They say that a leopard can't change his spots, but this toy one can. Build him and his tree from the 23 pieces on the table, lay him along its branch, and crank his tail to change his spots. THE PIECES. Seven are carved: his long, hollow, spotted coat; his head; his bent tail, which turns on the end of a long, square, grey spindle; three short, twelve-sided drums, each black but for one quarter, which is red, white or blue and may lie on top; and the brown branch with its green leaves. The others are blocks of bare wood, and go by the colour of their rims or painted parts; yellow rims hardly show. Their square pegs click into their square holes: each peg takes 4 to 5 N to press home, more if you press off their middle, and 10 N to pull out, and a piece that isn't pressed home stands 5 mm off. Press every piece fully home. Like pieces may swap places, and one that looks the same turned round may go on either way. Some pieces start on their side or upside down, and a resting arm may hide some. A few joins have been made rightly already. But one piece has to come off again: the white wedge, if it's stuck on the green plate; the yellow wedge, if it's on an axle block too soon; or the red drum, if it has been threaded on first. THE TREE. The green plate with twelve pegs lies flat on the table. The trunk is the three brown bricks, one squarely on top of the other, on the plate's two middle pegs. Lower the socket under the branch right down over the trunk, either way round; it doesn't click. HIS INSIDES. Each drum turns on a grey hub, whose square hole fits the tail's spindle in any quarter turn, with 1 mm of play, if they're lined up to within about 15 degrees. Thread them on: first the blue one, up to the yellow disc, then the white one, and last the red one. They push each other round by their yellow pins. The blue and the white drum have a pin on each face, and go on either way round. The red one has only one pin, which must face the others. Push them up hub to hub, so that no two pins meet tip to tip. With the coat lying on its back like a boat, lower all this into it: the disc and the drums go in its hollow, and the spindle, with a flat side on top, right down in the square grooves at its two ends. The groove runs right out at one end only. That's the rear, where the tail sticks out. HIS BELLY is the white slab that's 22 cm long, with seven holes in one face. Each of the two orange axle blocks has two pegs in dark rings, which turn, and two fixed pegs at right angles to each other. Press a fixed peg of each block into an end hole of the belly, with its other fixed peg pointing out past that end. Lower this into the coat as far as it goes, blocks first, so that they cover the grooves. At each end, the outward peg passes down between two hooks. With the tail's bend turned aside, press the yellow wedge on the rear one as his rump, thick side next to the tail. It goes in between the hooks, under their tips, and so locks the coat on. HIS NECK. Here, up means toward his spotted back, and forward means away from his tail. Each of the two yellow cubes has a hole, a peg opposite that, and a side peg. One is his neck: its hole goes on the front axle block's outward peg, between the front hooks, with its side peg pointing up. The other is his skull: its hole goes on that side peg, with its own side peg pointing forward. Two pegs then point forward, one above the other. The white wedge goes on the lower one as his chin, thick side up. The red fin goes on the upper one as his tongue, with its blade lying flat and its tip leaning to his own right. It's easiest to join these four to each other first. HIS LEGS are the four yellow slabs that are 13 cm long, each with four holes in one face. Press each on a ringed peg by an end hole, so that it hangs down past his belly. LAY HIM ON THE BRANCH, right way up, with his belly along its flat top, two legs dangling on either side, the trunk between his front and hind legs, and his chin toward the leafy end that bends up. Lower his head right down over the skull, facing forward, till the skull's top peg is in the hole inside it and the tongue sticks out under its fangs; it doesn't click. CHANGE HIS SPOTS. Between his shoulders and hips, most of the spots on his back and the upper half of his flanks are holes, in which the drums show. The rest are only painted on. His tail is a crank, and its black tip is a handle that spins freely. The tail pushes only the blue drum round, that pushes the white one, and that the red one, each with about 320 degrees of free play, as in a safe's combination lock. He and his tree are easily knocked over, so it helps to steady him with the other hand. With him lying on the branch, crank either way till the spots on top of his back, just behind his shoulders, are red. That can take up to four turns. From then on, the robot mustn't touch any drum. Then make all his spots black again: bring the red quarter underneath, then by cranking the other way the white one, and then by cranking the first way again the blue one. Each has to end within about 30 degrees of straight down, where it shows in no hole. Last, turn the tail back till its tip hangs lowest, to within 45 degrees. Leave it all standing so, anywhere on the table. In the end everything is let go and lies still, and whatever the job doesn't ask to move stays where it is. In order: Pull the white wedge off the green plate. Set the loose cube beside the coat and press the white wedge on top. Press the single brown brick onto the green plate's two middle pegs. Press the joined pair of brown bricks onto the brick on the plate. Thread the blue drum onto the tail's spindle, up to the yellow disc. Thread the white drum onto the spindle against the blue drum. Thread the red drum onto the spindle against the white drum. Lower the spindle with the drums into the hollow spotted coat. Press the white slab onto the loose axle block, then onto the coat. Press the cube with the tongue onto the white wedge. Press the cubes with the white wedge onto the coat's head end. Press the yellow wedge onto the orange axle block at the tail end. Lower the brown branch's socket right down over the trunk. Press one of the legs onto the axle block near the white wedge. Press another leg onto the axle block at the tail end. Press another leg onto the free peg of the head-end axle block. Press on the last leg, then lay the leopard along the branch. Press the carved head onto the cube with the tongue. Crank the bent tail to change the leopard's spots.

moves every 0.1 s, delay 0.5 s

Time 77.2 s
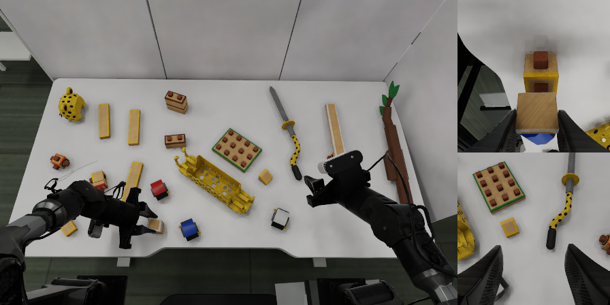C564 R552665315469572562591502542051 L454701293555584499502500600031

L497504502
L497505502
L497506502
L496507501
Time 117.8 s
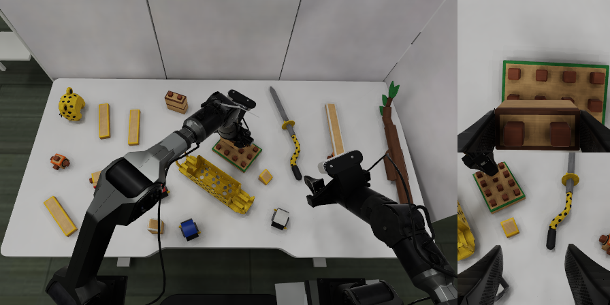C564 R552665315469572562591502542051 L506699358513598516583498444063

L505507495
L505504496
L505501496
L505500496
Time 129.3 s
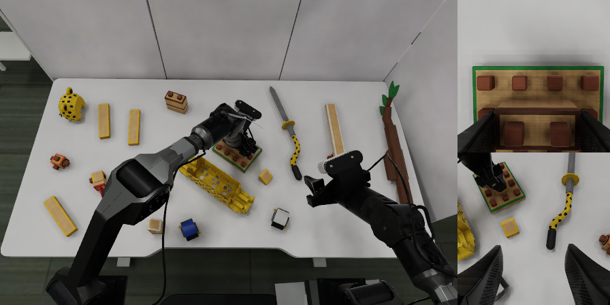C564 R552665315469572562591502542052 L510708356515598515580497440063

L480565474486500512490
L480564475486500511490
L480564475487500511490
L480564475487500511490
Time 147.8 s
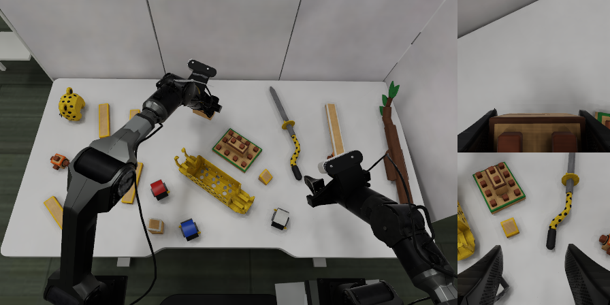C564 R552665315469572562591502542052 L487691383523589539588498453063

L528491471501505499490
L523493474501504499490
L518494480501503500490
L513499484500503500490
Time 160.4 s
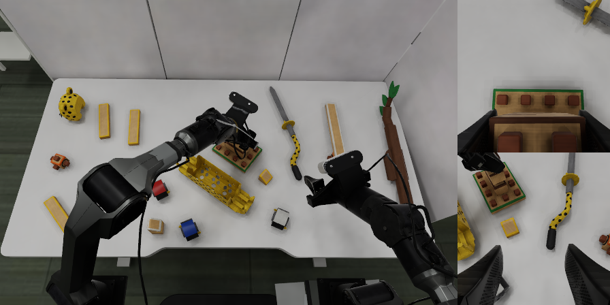C564 R552665315469572562591502542052 L512692358530589535580497441063

L499506499
L499506499
L498506499
L498506498
L498505498
L498505498
L497506498
L497506498
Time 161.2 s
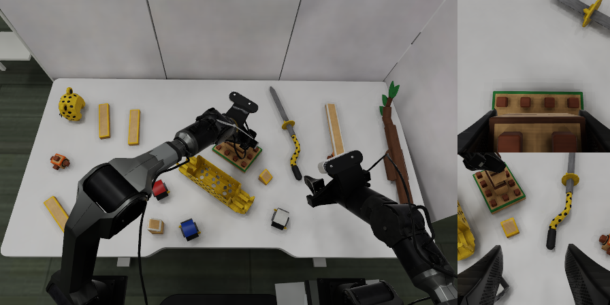C564 R552665315469572562591502542052 L512692358530588536580497441063

L498505498
L497506498
L497506498
L498505498
L498505498
L497505498
L497506498
L497505498
L497506498
L497506498
L498505498
L498505498
L497506498
L497506498
L498505498
L498502498
L497500498
L497498498
L497496498
L497495498
L497493498
L498492499
L498491499
L499491500
L500492500
L500491501
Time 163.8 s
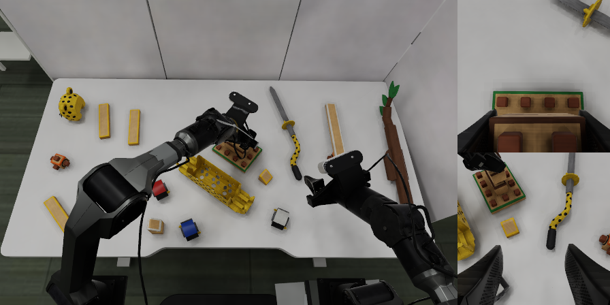C564 R552665315469572562591502542052 L512692358530588536580497441063

L500491501
L500491501
L500492500
L500492500
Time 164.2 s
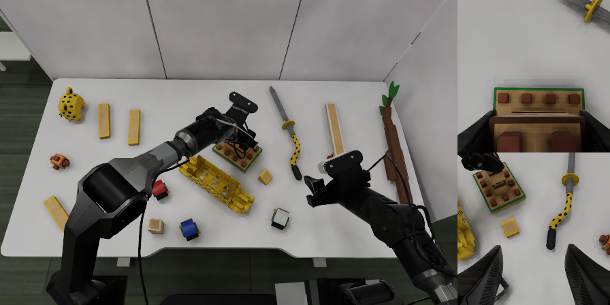C564 R552665315469572562591502542052 L512692358529589535581497441063

L500492500
L500492500
L500492500
L500492501
L500493501
L501494501
L500496500
L500497500
L500498500
L500498500
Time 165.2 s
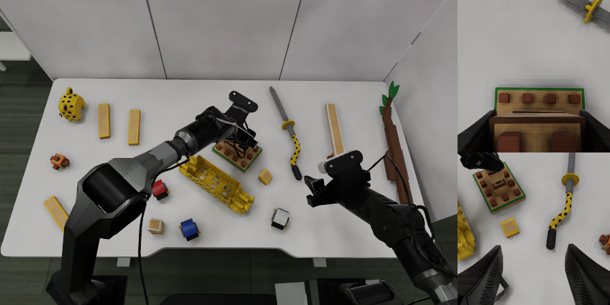C564 R552665315469572562591502542052 L511691358529589535580497441063

L500498500
L500498500
L500498500
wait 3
L500501500
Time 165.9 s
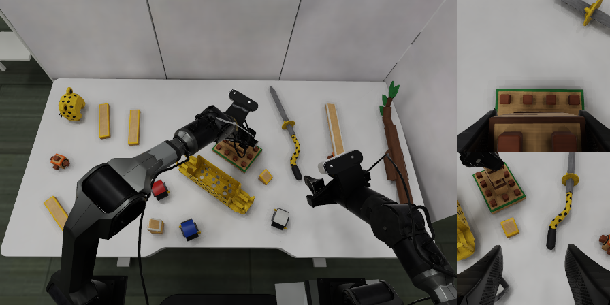C564 R552665315469572562591502542052 L512691358529589535580497441063

L500502500
L500503500
L500503499
L500504499
L500505500
L500505500
L500504500
L500505499
L500505499
L500505499
L500504500
L500504500
L500503500
L500504499
L500503499
L500503500
L500502500
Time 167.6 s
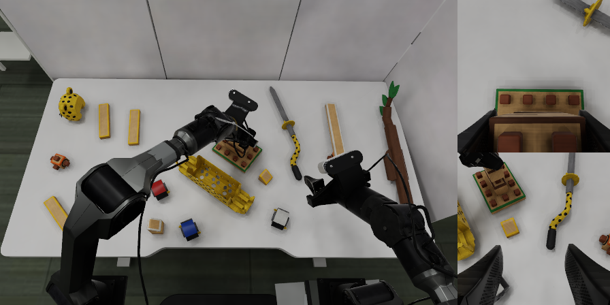C564 R552665315469572562591502542052 L512691358529589535580497441063

L500502500
L500502500
L500502500
L500502500
L500502500
L500502500
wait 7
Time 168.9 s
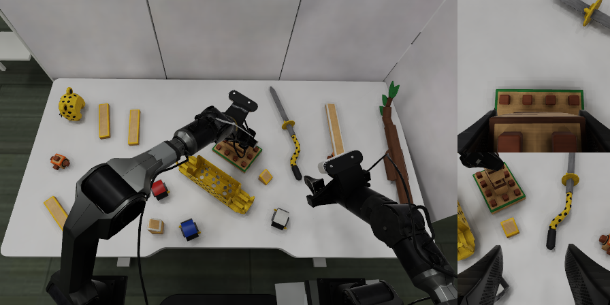C564 R552665315469572562591502542052 L512691358529589535580497441063

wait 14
L500501499
L500502499
L501502499
L501502500
hold
hold
hold
hold
hold
hold
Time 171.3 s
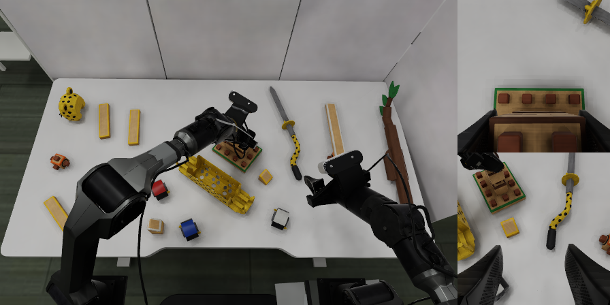C564 R552665315469572562591502542052 L512692358529589535580497440063

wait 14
L500501500
L500502500
L500502500
L500502500
L500503500
L500503500
L499503500
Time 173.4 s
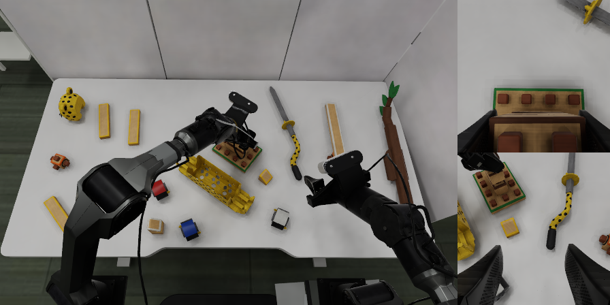C564 R552665315469572562591502542052 L512692358529589535580497441063

L499504500
L499504500
L499505500
L499506500
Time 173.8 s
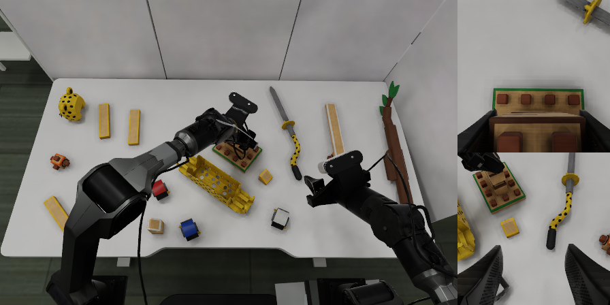C564 R552665315469572562591502542052 L512693358530589535580497441063

L500505500
L499504500
L499503500
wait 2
L497511497498500502490
L494521495496500504490
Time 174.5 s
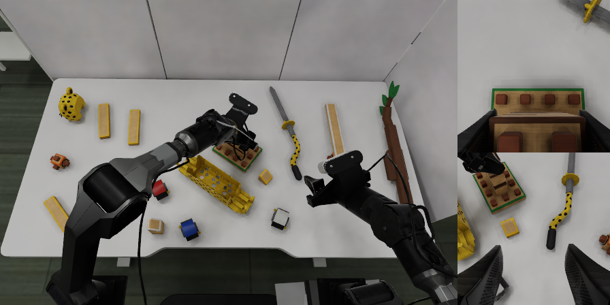C564 R552665315469572562591502542052 L512694358530589535580497440063

L492531491494500505490
L489542488491500507490
L486552484489499509490
L483562481487499511490
L480567478486499512490
L478573475484499514490
L479571476484499513490
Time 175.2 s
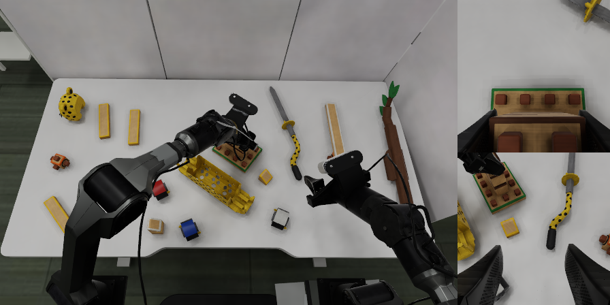C564 R552665315469572562591502542052 L512694358530589535580497440063

L479568477485499513490
L480565477485499512490
L478569476484499513490
L478569476484499513490
L479567476485499513490
L478567476485499513490
L478567476485499513490
L479567476485499512490
L479566477485499512490
L479566477485499512490
L479565477485499513490
L479566477485499513490
L479566477485499513490
L478567476485499513490
L478567476485499512490
L479567476485499512490
L500500500500500500490
L500500500
L497515496497500503490
L496516495496500503490
L496516495496500502490
L496515495497500503490
L496515496497500503490
L496515496497500503490
L496515496496500503490
L496515496496500503490
L496515496497500503490
L496515496497500503490
L496515496497500503490
L496515496496500503490
L496515496496500503490
L496515496497500503490
L496515496497500503490
L497511497497500502490
L497507498498500502490
L497507498
L497508498
L497508498498500502520
L497508498498500502520
L497508498498500502517
L498504498
L498501499
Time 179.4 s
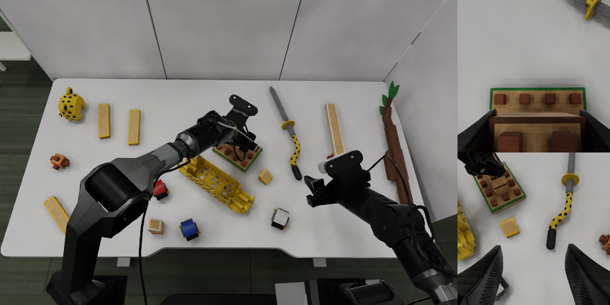C564 R552665315469572562591502542052 L512695358529589535580497440063

hold
hold
R499501512496501498500 L495493493
R497502525491501497500 L491486487498500501500
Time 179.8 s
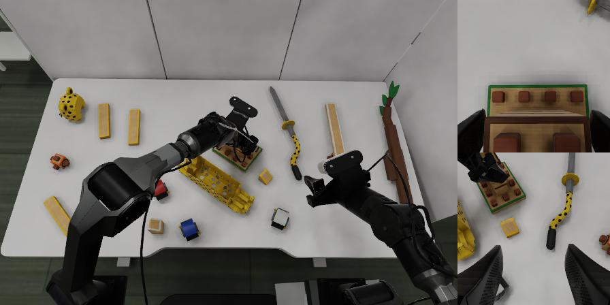C564 R552665315469572562591502542052 L512697358528590534580497440082

R497506536488502496491 L488478480498501501500
R497512539486502496491 L489471477498502501500
R497516539484502495500 L489470475499503501500
R499518538485503495494 L489481469498505502500
R501522537485503495494 L488492464497508503500
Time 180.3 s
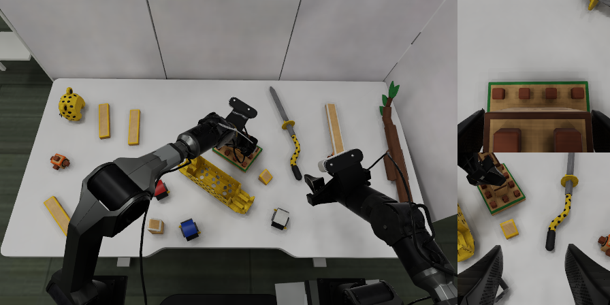C564 R552664316469572562591502542052 L511698357528590533580497440083

R502525536486504495500 L487500460497509503500
R502519525490503496500 L491500470498507502500
R503522523490503496495 L492500472498507501500
R504525525489503495495 L492499471499508501500
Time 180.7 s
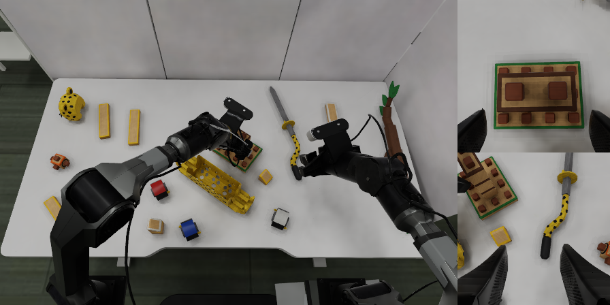C564 R551668330474583550592505540042 L506690350526591531579498439083

R504531529488504494500 L489501466498509502500
R504524521491503495500 L492500474499507501500
R506526518491503495494 L491501474499507501500
R506529519490503495494 L488502470499508501500
